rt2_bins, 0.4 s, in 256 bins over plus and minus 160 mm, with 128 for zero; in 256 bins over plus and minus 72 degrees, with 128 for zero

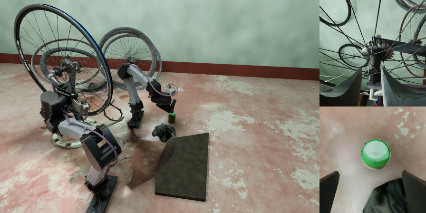R -243 -307 134, -49 -63 -60, -78 63 -2, 86. L 202 48 453, -13 -98 16, 25 -19 -95, 26. Camera -335 727 817, 12 -83 -54, -99 -15 0

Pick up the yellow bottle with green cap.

0 125 127 120 128 128 128 0 128 128 128 128 128 128 178
